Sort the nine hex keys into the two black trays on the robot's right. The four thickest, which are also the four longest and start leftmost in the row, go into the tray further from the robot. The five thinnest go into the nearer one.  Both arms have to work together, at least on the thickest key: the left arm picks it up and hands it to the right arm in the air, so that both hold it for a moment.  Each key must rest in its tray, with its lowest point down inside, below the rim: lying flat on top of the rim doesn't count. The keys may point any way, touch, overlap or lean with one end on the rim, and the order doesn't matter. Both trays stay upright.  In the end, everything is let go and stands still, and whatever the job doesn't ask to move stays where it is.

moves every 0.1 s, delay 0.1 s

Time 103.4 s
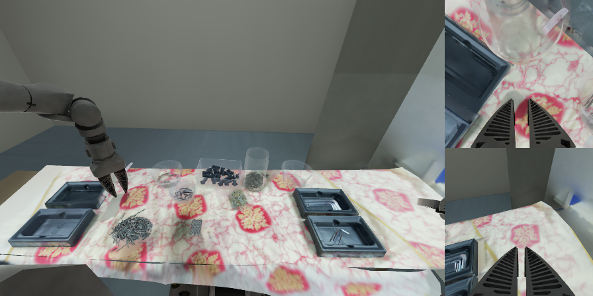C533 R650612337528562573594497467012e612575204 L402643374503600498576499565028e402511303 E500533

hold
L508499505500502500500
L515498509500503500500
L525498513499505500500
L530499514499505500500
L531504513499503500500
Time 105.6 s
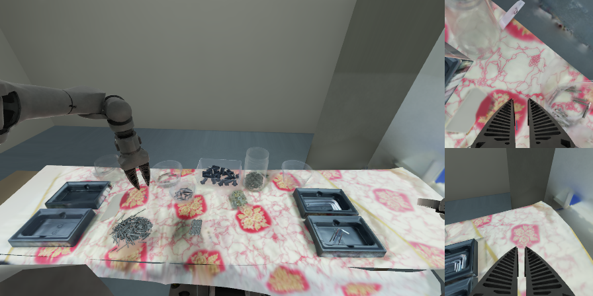C533 R650612337528562573594497467012e612575204 L420644385503600498577499563028e410519310 E500533

L500503500
L500503500
L500502500
L500502500
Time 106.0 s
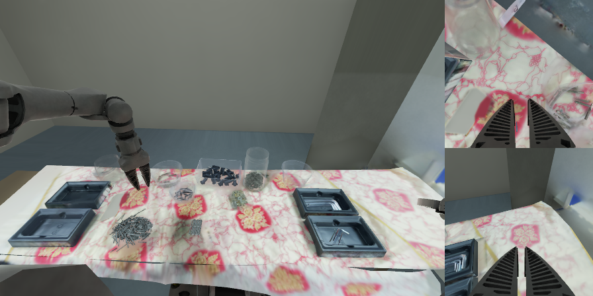C533 R650612337528562573594497467012e612575204 L420645385503600497577499564028e411520311 E500533

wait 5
L499501501
hold
hold
hold
hold
L499501500501500501495
L499501500501500501495
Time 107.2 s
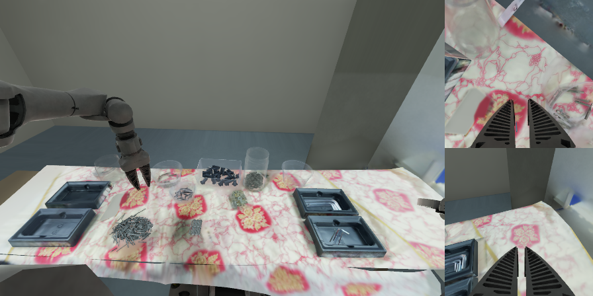C533 R650612337528562573594497467012e612575204 L420646385503600497577499563028e411520311 E500533

L500501501500499500495
L498501501500499500495
hold
hold
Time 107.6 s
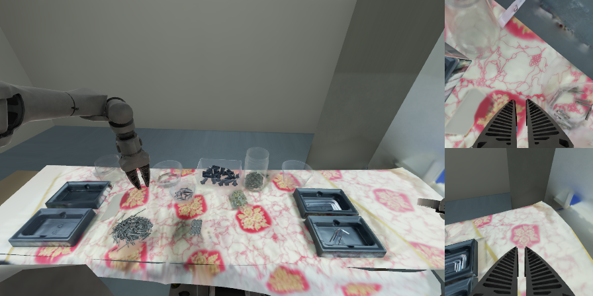C533 R650612337528562573594497467012e612575204 L420646385503600498577499563020e410519311 E500533

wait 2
L500498500
L500496500
L500493499
L500490499500501501500
L501486495500502501500
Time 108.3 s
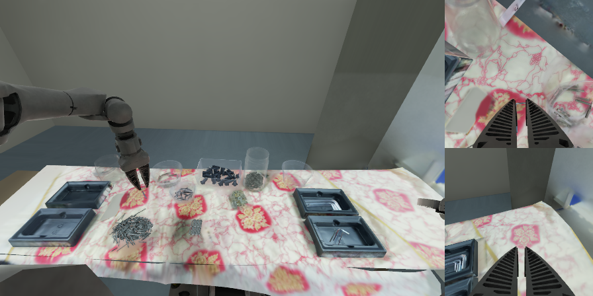C533 R650612337528562573594497467012e612575204 L420645384503600497578499563020e409518310 E500533

L504482492
L502486496
L500492502
L499496502
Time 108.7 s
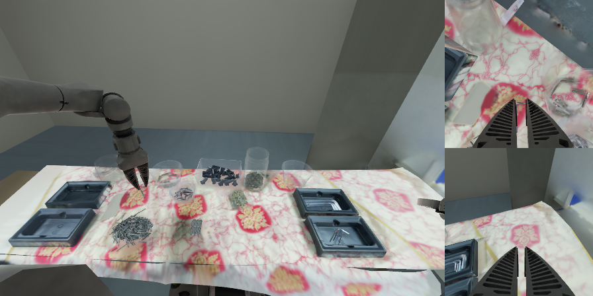C533 R650612337528562573594497467012e612575204 L421641381503600499579499561020e406514307 E500533

L500497501
hold
hold
hold
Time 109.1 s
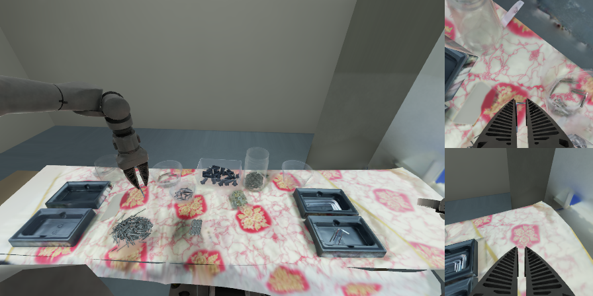C533 R650612337528562573594497467012e612575204 L421640381502600499579499561020e405513306 E500533

hold
L500494497501504499500
L500489493502508498500
L503483489503513498500
L507479485504516497500
L519475481504518496500e484478479
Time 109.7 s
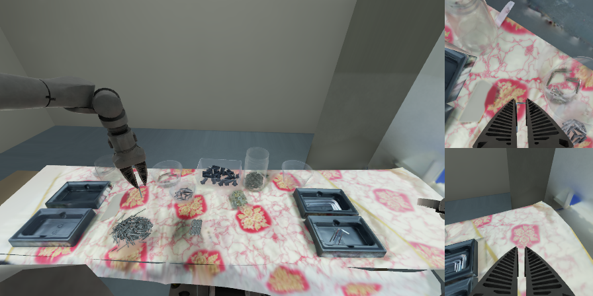C533 R650612337528562573594497467012e612575204 L423635377505600501586495550020e401510301 E500533

L528474478504519496500e487476479
L544471480506519496500
L553476476505517497500
L558483474504514497500
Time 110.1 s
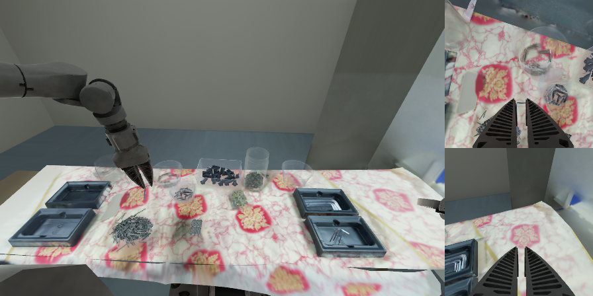C533 R650612337528562573594497467012e612575204 L438626366512599504596487526020e396503293 E500533

L559487476503512498500
L560491478503510499500e512482506
L564492478502508498500e518478512
L567489482503509498500
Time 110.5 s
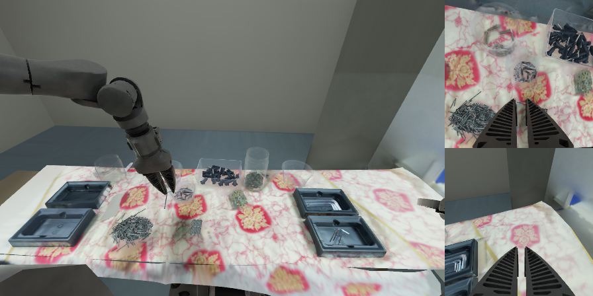C533 R650612337528562573594497467012e612575204 L463622355516599505598484511020e397499293 E500533

L566494480503509499500
L567497479502509499500
L566500478501510498500
L566502479502511498500e540490524
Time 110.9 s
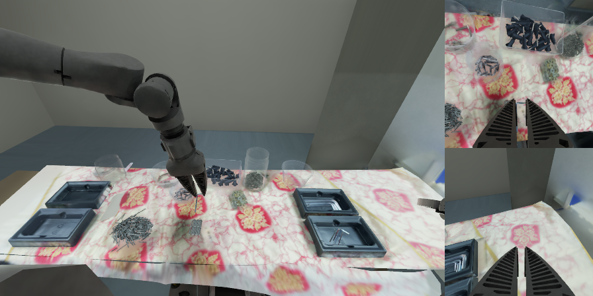C533 R650612337528562573594497467012e612575204 L490618349519598508598481499020e407493300 E500533

L567503479502512498500e544492524
L568502482502513498500
L568504482502513498500
L568506483502513498500
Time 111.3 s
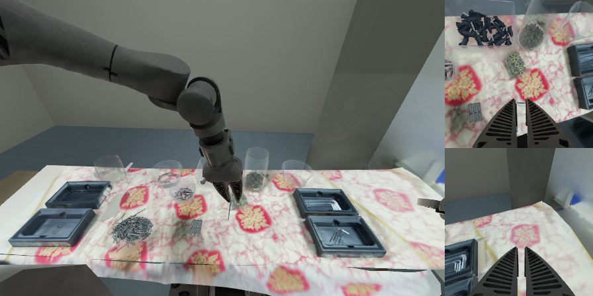C533 R650612337528562573594497467012e612575204 L517618342523597508596479482020e423491309 E500533

L569507484502514498500
L568508486502515497500
L569508487503516497500e548521513
L569509488503517497500e549525510
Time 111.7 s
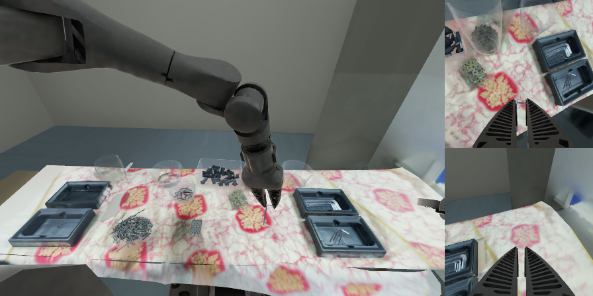C533 R650612337528562573594497467012e612575204 L545618338529596507590476464020e443494316 E500533

L567513486503517498500
L568513487503517497500
L570512487503517497500
L566514487503516497500e554531492
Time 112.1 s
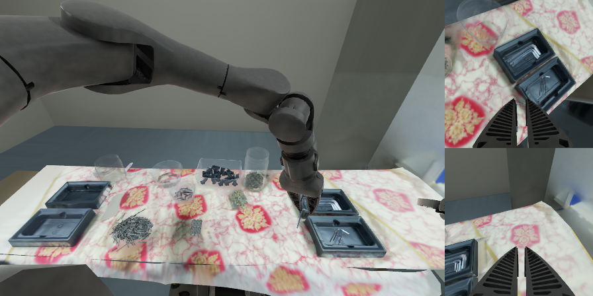C533 R650612337528562573594497467012e612575204 L568621336533594505580475446020e461501319 E500533

L563516486502515497500e553534487
L547523486500512499500
L536524488501509499500
L519524492501505500500
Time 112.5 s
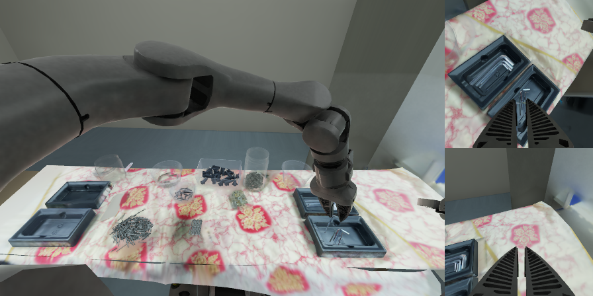C533 R650612337528562573594497467012e612575204 L593628333538593502566475429020e483513314 E500533

L506524493e506523499
L501521496e499523503
L499521495
L499512498499500500508
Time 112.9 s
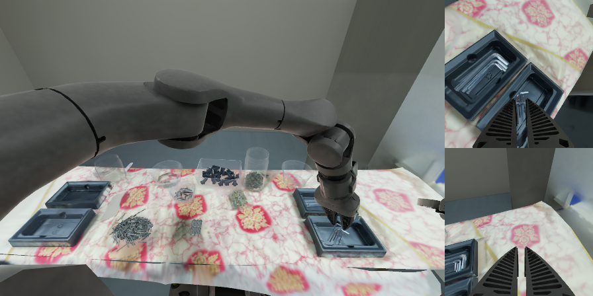C533 R650612337528562573594497467012e612575204 L597636332538593502564475427020e488520312 E500533

L500505497500501500508
L500502498500501500505
hold
hold
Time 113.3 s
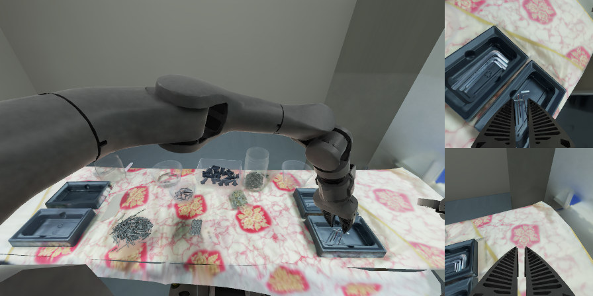C533 R650612337528562573594497467012e612575204 L596638331538593501564475427027e488522312 E500533

hold
hold
hold
hold
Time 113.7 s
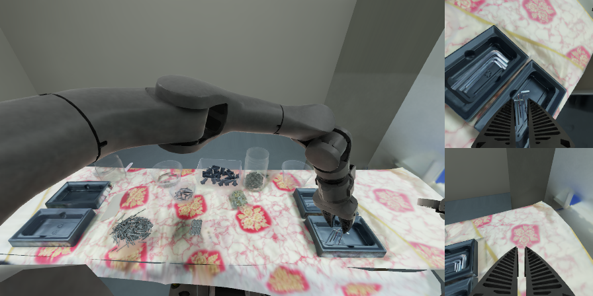C533 R650612337528562573594497467012e612575204 L596638331538593501564475427027e487521313 E500533

hold
L498485500
L496469500
L487457502
L478453503e464481517
L476462504e465486515
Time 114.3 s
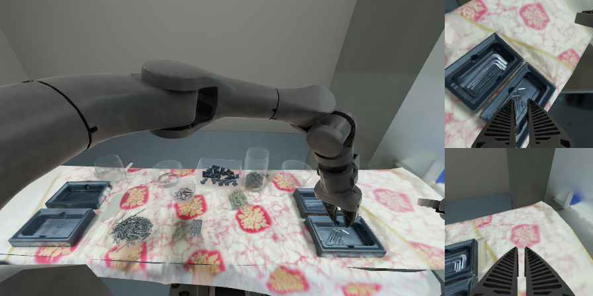C533 R650612337528562573594497467012e612575204 L593625330538593501563475427027e482516315 E500533

L477476502
L488486502
L496493502
L500497500
